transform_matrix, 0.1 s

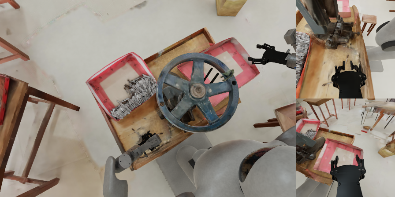R 360 -421 227, 74 32 -59, 40 -92 0, 71. L 243 174 41, 8 -71 -69, -99 -11 0, 22. Camera 273 201 1014, 17 -10 -98, -48 -88 0
right matrix: 0.538 0.400 0.742 0.360 0.236 -0.917 0.323 -0.421 0.809 0.001 -0.588 0.227; gripper: 0.071
left matrix: 0.072 -0.994 0.081 0.243 -0.691 -0.109 -0.715 0.174 0.719 -0.004 -0.695 0.041; gripper: 0.022

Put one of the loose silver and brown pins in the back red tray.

left matrix: 0.076 -0.994 0.083 0.243 -0.691 -0.113 -0.714 0.167 0.719 -0.003 -0.695 0.038; gripper: 0.021
